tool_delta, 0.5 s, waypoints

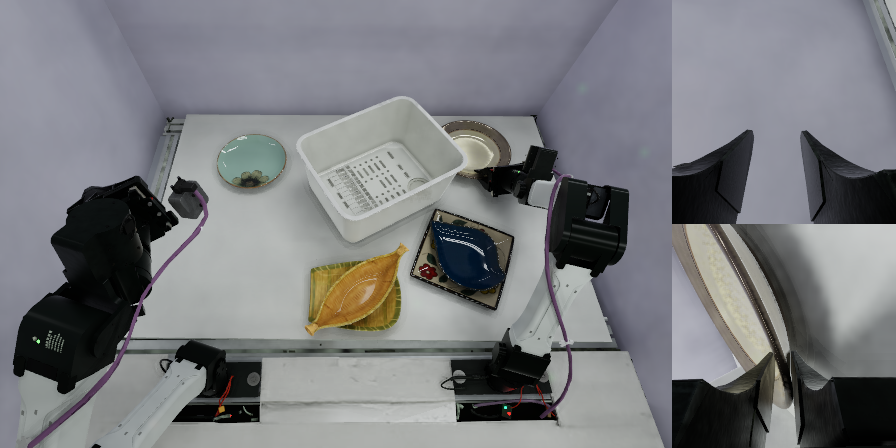R 410 839 646, -10 64 76, 9 77 -64, 13. L -343 465 308, -36 27 89, 26 95 -18, 42. Camera 863, 0 87 50, 100 0 0

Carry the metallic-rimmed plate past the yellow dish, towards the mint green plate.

R500448463505507506487 L500500500500500500501
